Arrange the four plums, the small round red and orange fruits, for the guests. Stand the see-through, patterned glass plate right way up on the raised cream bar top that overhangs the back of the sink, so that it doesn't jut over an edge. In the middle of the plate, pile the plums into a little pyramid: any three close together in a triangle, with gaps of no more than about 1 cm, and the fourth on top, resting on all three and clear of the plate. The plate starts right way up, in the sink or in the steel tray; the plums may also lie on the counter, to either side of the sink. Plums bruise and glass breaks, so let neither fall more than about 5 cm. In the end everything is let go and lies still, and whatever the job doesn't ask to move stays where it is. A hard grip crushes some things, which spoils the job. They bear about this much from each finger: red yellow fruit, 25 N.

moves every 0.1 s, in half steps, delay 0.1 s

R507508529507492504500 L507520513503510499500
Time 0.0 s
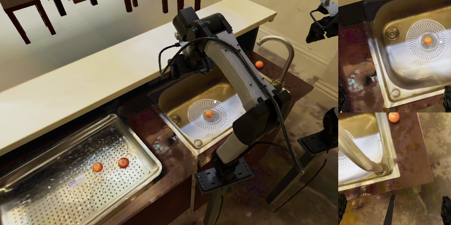C550 R638628441484589542595502532094 L509628397487589543595499531094

R513518555514482508500 L514542525508520498500
R516522575519476510500 L519552536511528497500
R507526588523470512495 L524544545519534499500
R498522592528466515495 L525532550525538500500
R496524596531464514500 L529532552528540499500
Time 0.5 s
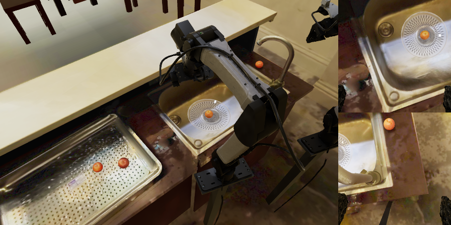C550 R643635452477586546592504540090 L511641401496590543598495520094

R493510571527470512500 L523514542524532502500
R486516568526470512495 L525516543524532502495
R483526566526470512495 L526522544525534500495
R483542570525470513500 L531538544524536497500
R479554573524470515500 L534542546524538497500
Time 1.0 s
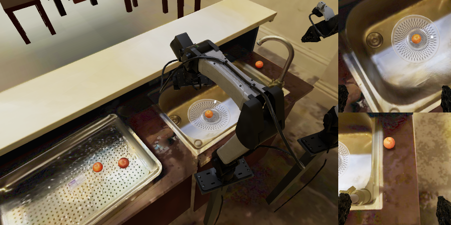C550 R643642463466580550585503552085 L514650406504587549600493505090

R473550572526470514500 L534542550526540498500
R469544570526470514500 L534540550526540498500
R464544567526470514495 L533544552524540497500
R461548563526470514495 L533550552524540497500
R458550557526472514500 L534552550522540496500
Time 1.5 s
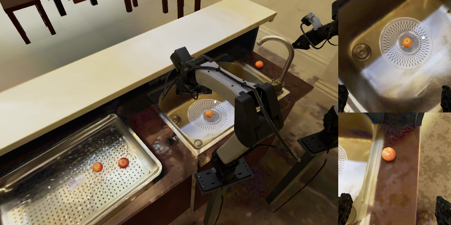C550 R640656474454573551577504564082 L518663412516583554599491486090

R456554551525474513495 L535552549525540495495
R448554549523474512495 L534548550525540495495
R445554547520472513500 L537550549527540496500
R443556542518474512500 L537548549527540496500
R445558539518476512500 L538548548528540495500
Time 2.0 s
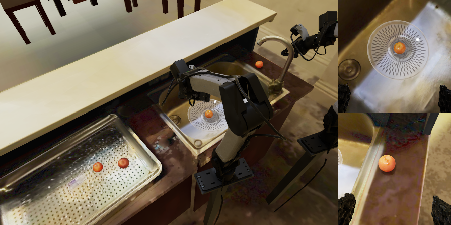C550 R634672483444566550568503573076 L523678419530578555593490464085

R444560536517476511500 L538546548528540495500
R440560536514480512500 L538546548528540495500
R438560535510484510500 L540546544528540495500
R437558532509486509500 L540546544528540495500
R452536522507490508500 L541552542526540494495
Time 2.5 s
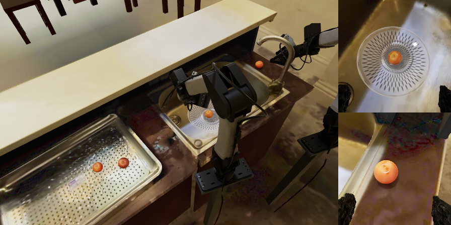C550 R626686489438563548562501579076 L527690425541572556585492448085

R470514513504494509500 L542558543524540493495
R484494509504496509500 L539548542523536492500
R486492504502496508500 L533544548523534492500
R486496501501496507500 L529538559525534491500
R487496500500496509500 L527536560524532493500
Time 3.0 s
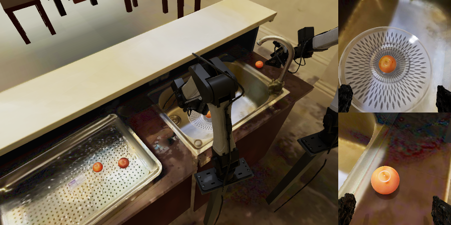C550 R623690491437561548560499580076 L532706430553568550574492433081

R487498500501496507500 L530544555523530492500
R489500499499498506500 L531546551521528491500
R494500499 L531546548519526490500
R495500497 L526528537516522491500
R496502498 L526520528514516491500
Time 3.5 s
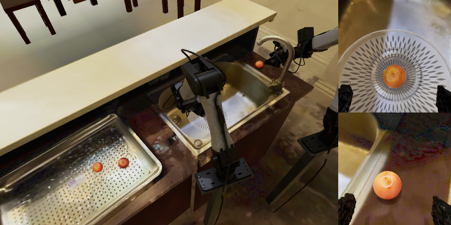C550 R621689491434559547559501580076 L535719439561564547564496423081

L526518523512514491500
L526522519509512491500
L525522516507510490500
L524514515507510490500
L521510516509508491500
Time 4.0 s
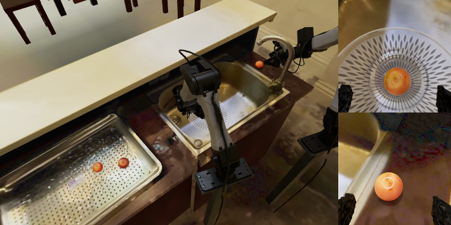C550 R621689491434558547559502581076 L537725441563562546561497420081

L519508515507508490500
L521508511507508490500
L521508511505508491500
L522506510505508491500
L519502510505508491500
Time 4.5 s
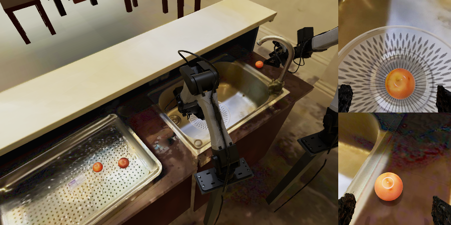C550 R621689491434558547559502581076 L538729443564562546559499420081

L519498508503506490500
L517496507503506490500
L516496504503506490500
L516496504503506490500
L516496504503506490500
L515496501502506492500
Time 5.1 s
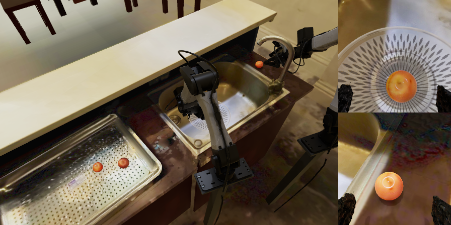C550 R621689491434559547559502581076 L538729444564561546559499419081

L512496499501504494500
L507498499
hold
hold
hold
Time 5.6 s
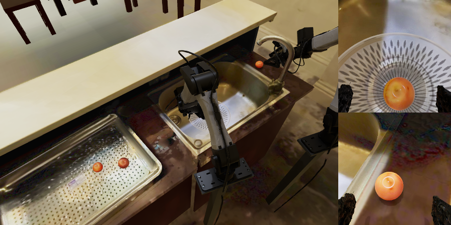C550 R621689491434559547559502581076 L540729444567558546557498418081

hold
L504518502
L508534507502500501500
L513550505
L515554506
L513548509504498502495
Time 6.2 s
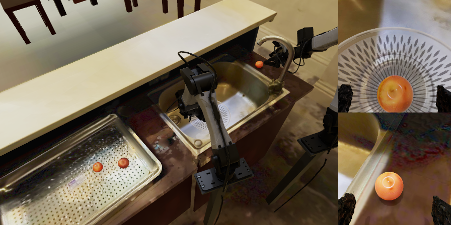C550 R621689491434559547559502581076 L542735443568558544556497417081

L509542514504496502495
L503532515501494503495
L500528516501494503495
L497518514501494503495
L495514513501494503495
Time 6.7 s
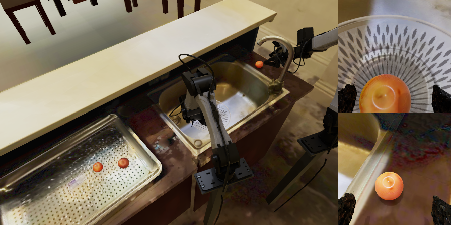C550 R621689491434559547559502581076 L545743443569557543555498416072

L493508510499494502495
L493504510499494502495
L493502508498494504495
L493502505498494504495
L494504503498494504495
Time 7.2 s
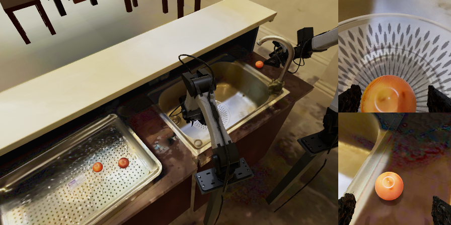C550 R621689491434559547559502581076 L545744444569557544555498416064

L494504503498494504495
L495504502498496504495
L496504500498496504495
L497504496499498502495
L500502496497500501495
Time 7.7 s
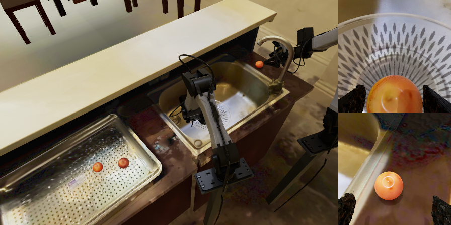C550 R621689491434559547559502581076 L544744445567558546557499418054

L501502494498500499495
L501502494498500499495
L501502494498500499495
L500500496498500499495
L501500498498500499495
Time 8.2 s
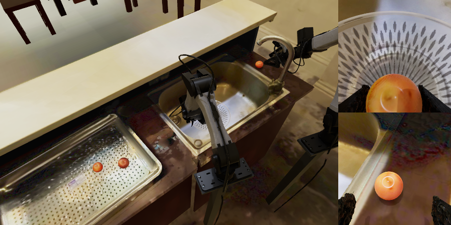C550 R621689491434559547559502581076 L545744445567558546557498418046

L501500498500500500495
L501500498500500500495
L501500498500500500495
L500480496498500499508
L501460494496500498500
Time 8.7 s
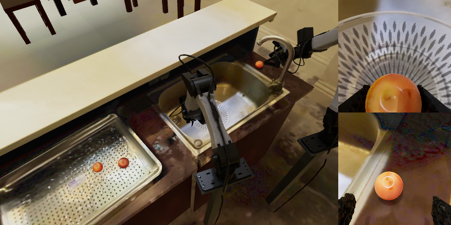C550 R621689491434559547559502581076 L545744445567558546557499418045

L497424494496496500500
L491388500497492501500
L485354510498484504500
L484342509497474505500
L485346499493468505500
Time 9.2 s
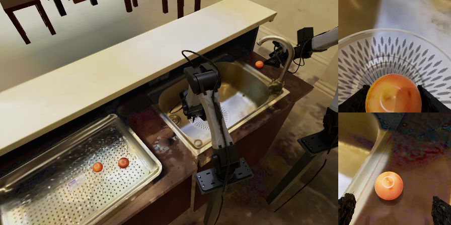C550 R621689491434559547559502581076 L544727442564560548562497422045

L490354490491466504500
L492360489489464503500
L491364488490462501500
L488364489490460501500
L486368488490458501500
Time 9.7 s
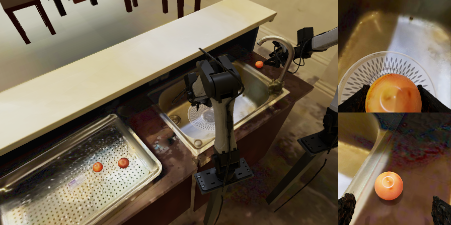C550 R621689491434559547559502581076 L543701440552564557575496434045

L484368487490458501500
L483368486490456501500
L477364488492454502500
L471352498496454503500
L466338509503452504500
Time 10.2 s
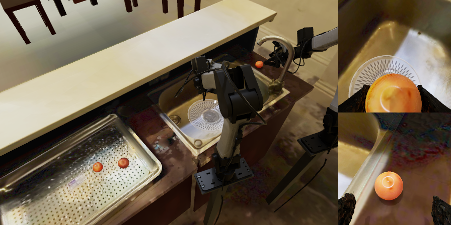C550 R621689491434559547559502581076 L542678437537568564589494454045

L461334513504450505500
L457336516507450504500
L453336520509448505500
L442340532511446506500
L435342544513446505500
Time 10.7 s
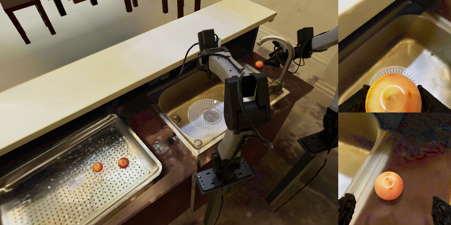C550 R621689491434559547559502581076 L536650441517567572598497479045

L427360567515448506500
L424390586512450504500
L432440588508460502500
L443466581508468502500
L455480567509476505500
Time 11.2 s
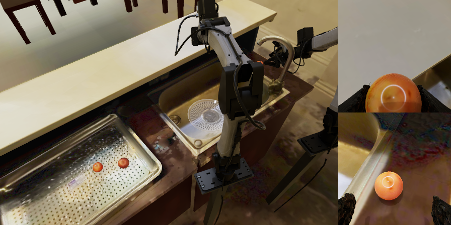C550 R621689491434559547559502581076 L525631458497563577600498506045

L462470554511480506500
L468466546515486506500
L475466539515490506500
L478470536515492506500
L479466539518492505500
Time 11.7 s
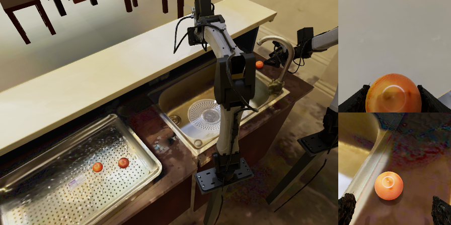C550 R621689491434559547559502580076 L523637464493567574599498511045

L479460539519492506500
L479452539521492507500
L479450539523494508500
L481448540523494508500
L481450540523494508500
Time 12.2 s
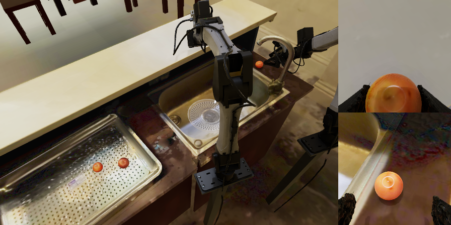C550 R621689491434559547559502580076 L522641466493568573599498512045

L481448535523494508500
L483444532523494508500
L482444529521494507500
L483446527521494507500
L483446527521494507500
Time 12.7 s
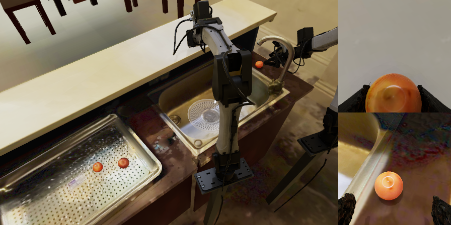C550 R621689491434559547559502580076 L522641468492567574599498512045

L483444527521494507500
L485450524519496506500
L489464517513496505500
L492482507508498502500
L495494502
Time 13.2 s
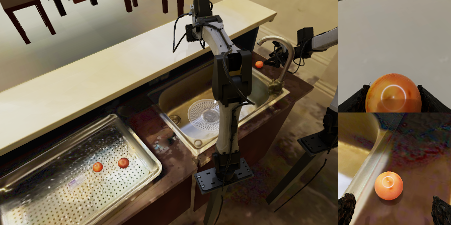C550 R621689491434559547559502580076 L520635471489560579599500514045

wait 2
L502504496
L502504496
L502504496
L502504496
L502504496
L502504496
L502504496
L502504496
L502504496
L501504498
L501504498
L501504498
L501504498
L503502499
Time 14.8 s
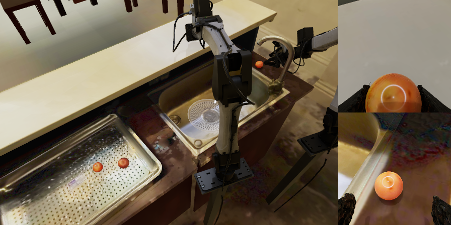C550 R621689491434559547559502580076 L520635472489560580599500514045

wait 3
R491512509503500499500 L500512504
R480524516 L499524511
R470538518 L499528511
R464542519 L499522511
R468534521503502499495 L499516511
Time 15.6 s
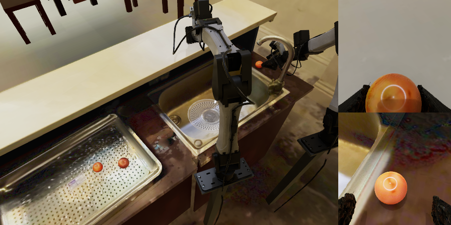C550 R618694492434560546558502581076 L520638472489561579599500514045

R472528522504504500495 L500510509
R479520523504504500495 L500506509502500501514
R483514523504504500495 L498502508502500501511
R489506521504504500495 L498502508502500501505
R491500520504502500495 L499504506
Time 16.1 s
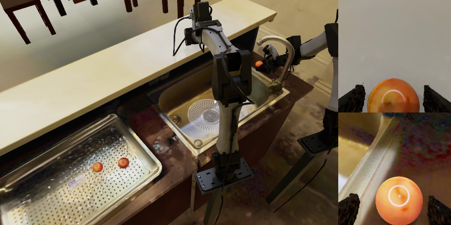C550 R613702493434560545558502581068 L520639472489560579599500514057

R492496519504502502495 L499504506
R493496517504502502495 L499506506
R494496515502502501495 L498506504
R495496513502502501495 L501508503
R496496512502502501495 L499508502
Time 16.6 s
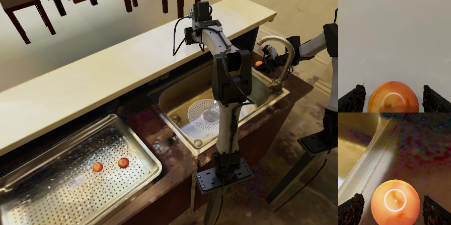C550 R613702494434560546558501581059 L520639472489559580599500514057

R494496511502502501495 L499508502
R495496509502502501495 L499508502
R498496508502502501495 L502504501
R499496506502502501495
R502496505500500500495
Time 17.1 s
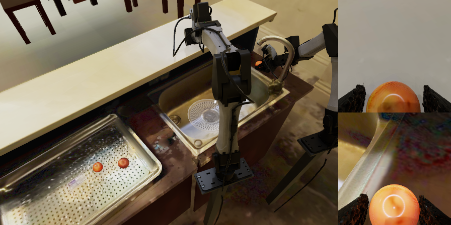C550 R612702495434559547559501581050 L520640473489560579599500514056

R501496503500500500495
R501496503500500500495
R501500498500500500495
R501500498500500500495
R501500498500500500495
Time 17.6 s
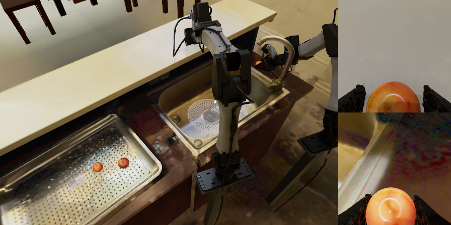C550 R612702495435559547559501581041 L520640473489560579599500514056

hold
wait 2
L499486493498500499500
L499472488496500500500
L505452466
L509438446
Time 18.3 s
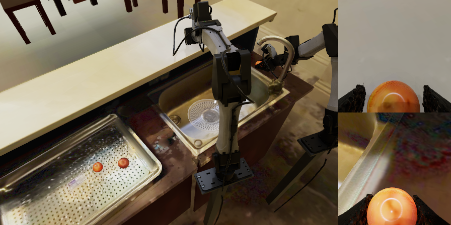C550 R612702495435559547559501581040 L520638472489560579599500514056

L507454445
L514452423497494494500
L518458408498488487500
L521474393493482483500
L525496391489478478500
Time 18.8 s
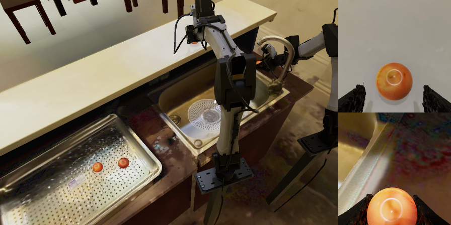C550 R612702495435559547559501581040 L521632463489562578599498516056

L529514395487476473500
L527526403485476474500
R501488494498500499500 L522542409483476473500
R502474492496500500500 L516552415483476473500
R503466490 L512554423484478475500
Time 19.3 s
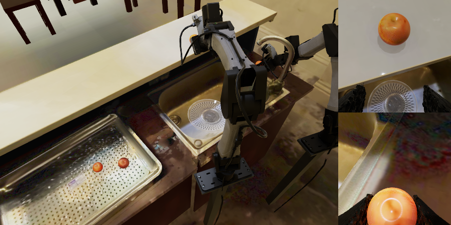C550 R612702495435559547559501581040 L526636448489568572595485528056

R506444485494500499495 L510560431485478474500
R508420486494500499508 L510564435486478472500
R508408489 L511562442487478473500
R507392495497500501500 L510562448489480474495
R504384500 L508560456492480473495
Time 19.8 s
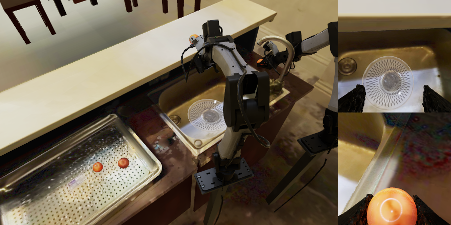C550 R612695492435562544559506580040 L528652436491578561588477542055

R504380502497502501500 L508558461495480472500
R503376499 L505558466496480470500
R500378496497504501500 L505558469497480471500
R498380495496504503500 L506558472497480471500
R495380493495506502500 L507562474497480471495
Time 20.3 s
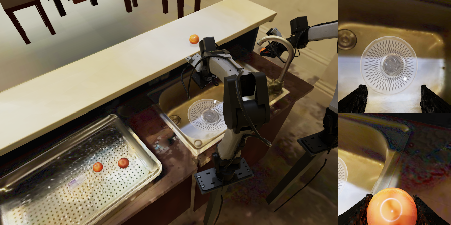C550 R612677493435562544560506580040 L528668429495585552578470556052

R493378492497506501500 L506564476497480471495
R490378490497508501500 L505570478496482470500
R481378485497506501500 L505576478493482471500
R473378483497506501500 L506584481491482470500
R471380482497508501500 L507586479490482472500
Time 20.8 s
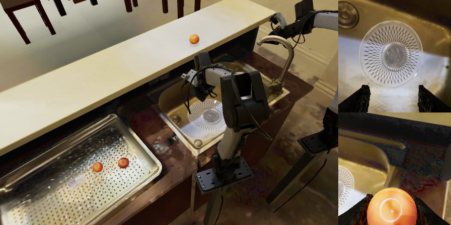C550 R610660495436562545563508578040 L527683423501588547566464566048

R466384479500510500500 L508586477490482472495
R462388477500512500500 L506584476491484475495
R459388475502512501500 L506584476491484475500
R472410480502510501500 L507558483494488481500
R469416477504512500500 L509558484494488481500
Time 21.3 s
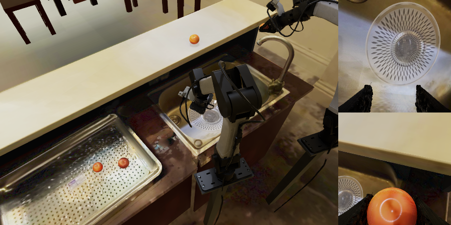C550 R602644494438563547565508575040 L527701418508591540553462576043

R462418473505512498500 L509564484494488481500
R448410470505514498500 L509584475489486478500
R460412476509510500500 L509566475490490481500
R461416475509512500500 L510562485494492485500
R461428472509514500500 L512564495498494487500
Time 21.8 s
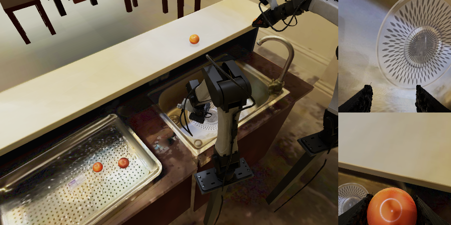C550 R591636490440564549568507573040 L527714416512593535545463581043

R449424468510516499500 L515584490496494486500
R457428470511512501500 L515562485495496488500
R456426472512512502500 L512528491499496490500
R455432474512516502500 L507502499502496492500
R447432471513516500500 L509500496501498494500
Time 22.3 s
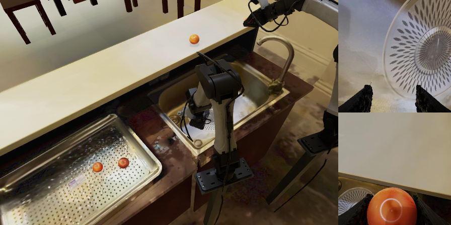C550 R580633485444565551571505570040 L528725415514593534543463583043

R431436467514512503500 L510502490498498492500
R428448473514512503500 L512502486496498491500
R430464483512512504500 L510504485495498493500
R452468497510512503500 L509504484496498495500
R449486515510512503500 L505504487
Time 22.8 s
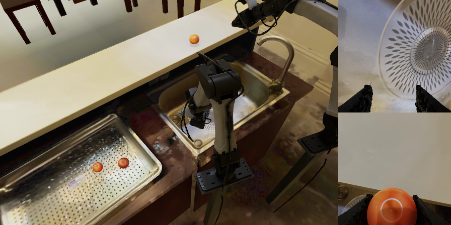C550 R564627477445563555572502570040 L528725416515592536541461583043

R447502526510512503500 L503502490
R443510526510510503500
R445502522511508506500
R457488529512506507500
R471476537513506509500
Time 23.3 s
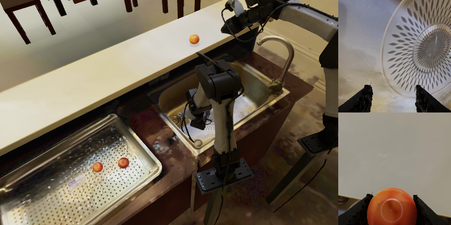C550 R554635477448565555573501568040 L529726415516592535540462583043

R478476540515506510500
R481480535513506509500
R485482533511506508500
R485484533511506506500
R485480533512506507500
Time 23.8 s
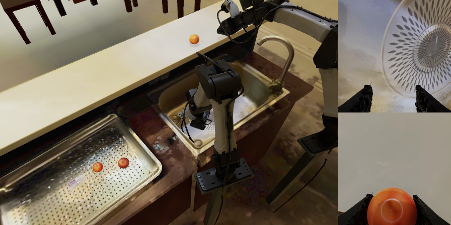C550 R551637481448564556573501568040 L529726415516592534540462583043

R486478531512506507500
R487478529511506508500
R488474526511504508500
R491472525511504508500
R493468521511504508500
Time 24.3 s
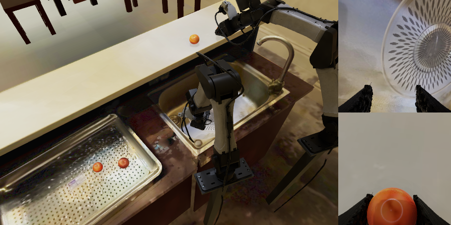C550 R550640482448564556574501567040 L529726415516593534540462583043

R493468521511504508500
R492468519510504507500
R494468519510504507500
R495472518509504505500
R498484512507504504500
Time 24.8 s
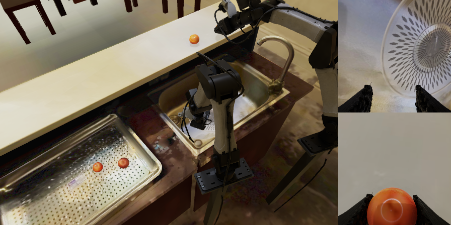C550 R548636484447561559574500567040 L529725415516592535540462583043

R499496506
R501504503
R502506501
R503510499
R502510496
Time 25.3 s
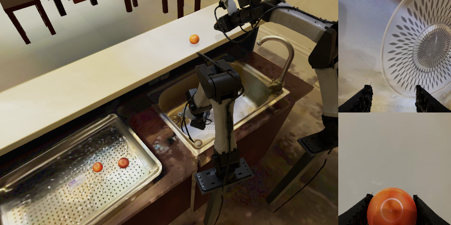C550 R548634485447559561575500566040 L529725415516592535540462583043

R502510496
R502508496
R503504499
hold
hold
hold
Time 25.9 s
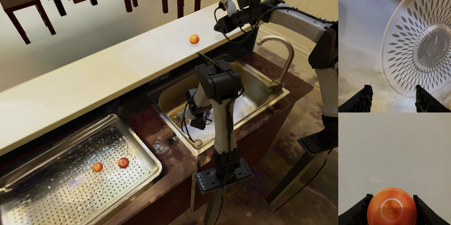C550 R548636485447560561575500566040 L529725415516592535540462583043

R499496497
R499496497
R501496498 L501518507503500499500
L501534514504500500500
L505554512503500499495
L507570508501500498495
L509568509503500499495
L508562515
